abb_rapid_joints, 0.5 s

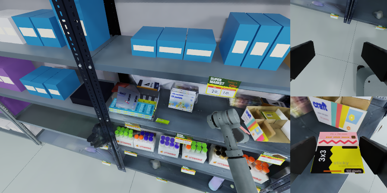R joints 156 -94 -97 -79 -48 95 60, 691 -449 69, 32 -72 -62, -91 -41 0, 77. L joints -87 -89 102 -101 14 45 -17, 417 406 -278, 43 0 -90, -1 -100 -1, 88. Base. Camera 260 2 679, 74 4 -67, 3 -100 -2
T_ROB_R: MoveAbsJ [155.6,-93.6,-97.4,-78.6,-47.8,94.6,60.3], vmax, fine, tool0;
T_ROB_R: g_MoveTo 77.2;
T_ROB_L: MoveAbsJ [-87.0,-89.0,102.4,-100.8,14.1,45.2,-17.1], vmax, fine, tool0;
T_ROB_L: g_MoveTo 87.6;
Set_base [0.0,0.0,0.0];

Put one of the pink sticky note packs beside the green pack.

T_ROB_R: MoveAbsJ [156.0,-93.8,-97.2,-79.2,-47.9,95.5,59.0], vmax, fine, tool0;
T_ROB_R: g_MoveTo 71.8;
